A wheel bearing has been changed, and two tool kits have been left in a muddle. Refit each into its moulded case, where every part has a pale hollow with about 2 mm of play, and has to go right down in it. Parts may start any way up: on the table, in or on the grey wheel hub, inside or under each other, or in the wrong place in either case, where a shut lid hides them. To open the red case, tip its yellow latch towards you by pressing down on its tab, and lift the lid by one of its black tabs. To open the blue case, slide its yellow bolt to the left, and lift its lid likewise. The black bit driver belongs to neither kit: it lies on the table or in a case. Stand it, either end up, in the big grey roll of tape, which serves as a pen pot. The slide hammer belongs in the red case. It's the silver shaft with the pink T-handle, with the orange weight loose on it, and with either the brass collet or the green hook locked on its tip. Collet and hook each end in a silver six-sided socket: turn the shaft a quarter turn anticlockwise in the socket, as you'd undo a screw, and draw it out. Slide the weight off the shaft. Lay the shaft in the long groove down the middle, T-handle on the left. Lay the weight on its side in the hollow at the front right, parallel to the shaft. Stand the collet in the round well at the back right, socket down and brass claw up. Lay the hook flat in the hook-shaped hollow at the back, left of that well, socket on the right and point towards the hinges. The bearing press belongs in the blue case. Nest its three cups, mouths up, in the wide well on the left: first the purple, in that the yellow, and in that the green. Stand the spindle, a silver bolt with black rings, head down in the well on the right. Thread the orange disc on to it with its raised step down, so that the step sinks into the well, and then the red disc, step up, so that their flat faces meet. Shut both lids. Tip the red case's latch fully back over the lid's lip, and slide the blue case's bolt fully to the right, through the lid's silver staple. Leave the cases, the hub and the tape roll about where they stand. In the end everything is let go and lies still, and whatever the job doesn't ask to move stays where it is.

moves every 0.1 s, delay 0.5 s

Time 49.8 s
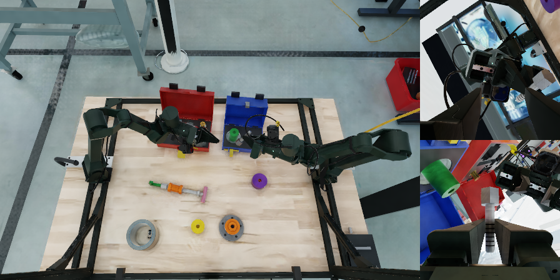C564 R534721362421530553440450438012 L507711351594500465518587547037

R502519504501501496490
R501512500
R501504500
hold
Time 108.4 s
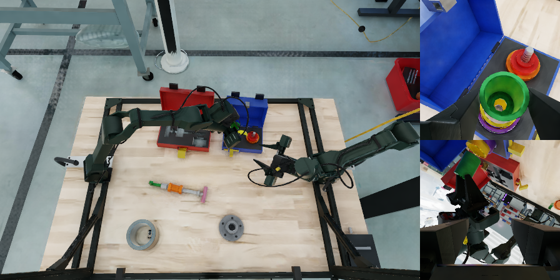C564 R542712341418528550469552420055 L526726374564571529541500409040

hold
L500500500
L501499499
L501501500
L500504499
L500507499
L500508500
L500512500
L500516500
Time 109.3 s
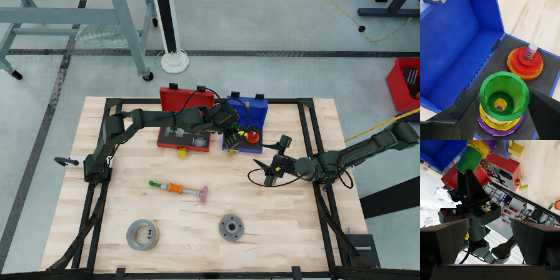C564 R542712341418528550469552420055 L526727374564571529542500409040

L501517500
L500516500
L500510500
L500504500
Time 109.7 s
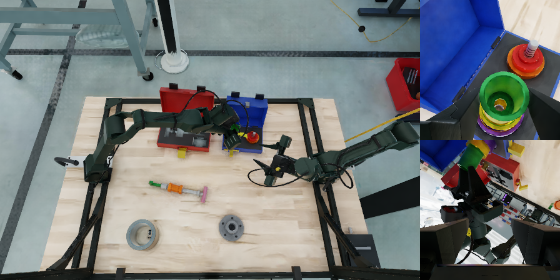C564 R542712341418528550469552420055 L526730374564571529541500409040

hold
hold
hold
hold
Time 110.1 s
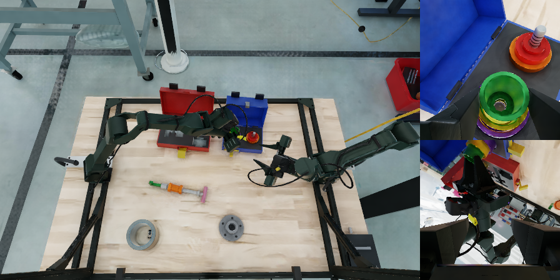C564 R542712341418528550469552420055 L526737374564571529541500409040

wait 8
R502497514495506497500 L500500500500500500514
R504495527491510494500 L500499500500500500513
R507491547482519491500 L499500500500500500512
R509489557476525490500
R510489561471530492500 L499489500
R510492560470531493500 L500476499
R509497557470532495500 L491472496500501501500
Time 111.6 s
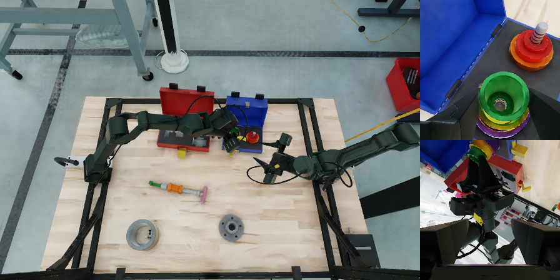C564 R543711349426538556463547420055 L526736374564571529541500409051

R509500554470534498500 L482474492500502501500
R508503551471536499500 L465486486499503503500
R508505550471537500500 L454494481499504504500
R508506549473539500500 L462498484499503504500
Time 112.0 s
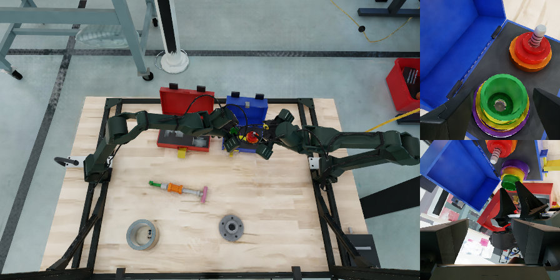C564 R547708372458569559434522428055 L526730374564571529541500409052

R508507548474540500500 L475499489499502503500
R506506537480532500500 L488499495
R505504528485525500500 L496501498
R501502513492512500500
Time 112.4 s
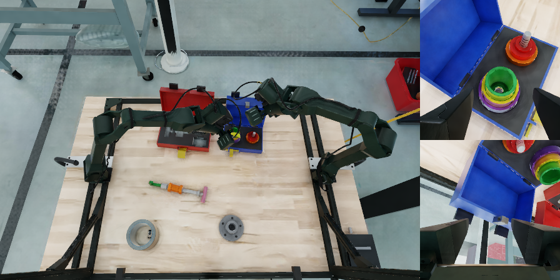C564 R549709391484588544409504460055 L514724369563573526539500408052

R501500504497504500500
hold
hold
hold
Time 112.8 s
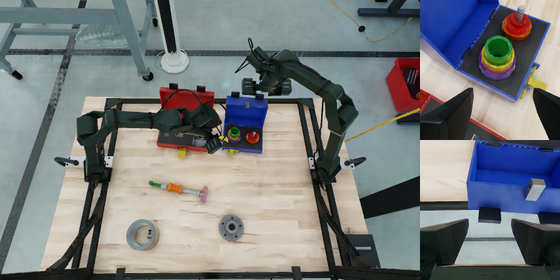C564 R551712407501598520400500505055 L508723367562574525537500407052

hold
R500509502
R500519504
R499522504
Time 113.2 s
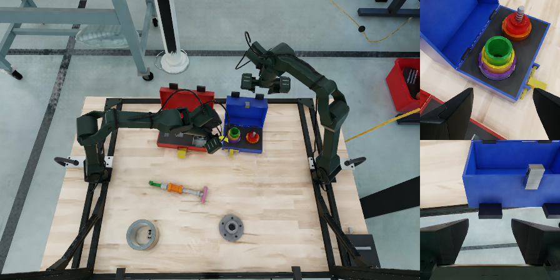C564 R552712408502599517400500510055 L508723367562574525537500407052

R499520504
R500511502501500500494
R500505500500500500494
R500500499500500500488
R500499500500500500488
R500500500500499500488
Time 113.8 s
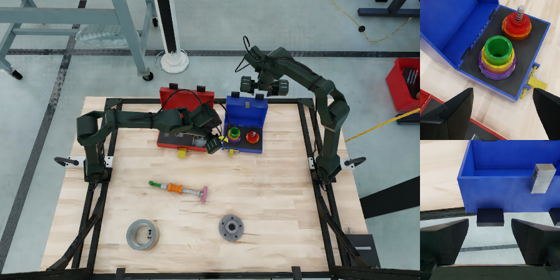C564 R552720409502599517400500510054 L508723367562574525537500407052

R500499500500499500488
R500500500500500500488
R500499500500500500488
R500499500500500500494
